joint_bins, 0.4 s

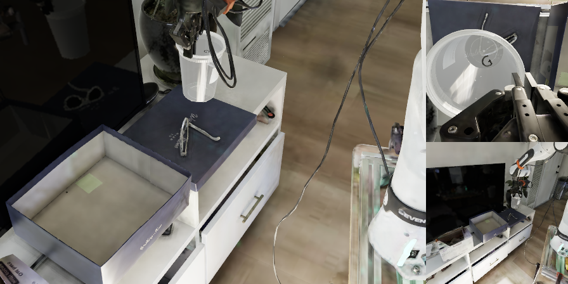R joints 4 10 -35 -123 10 134 -21, 494 -288 828, 5 1 -100, 28 96 2, 8. Camera 218 695 1490, 16 -72 -68, -98 -22 0

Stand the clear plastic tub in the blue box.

139 123 135 123 122 131 150 1
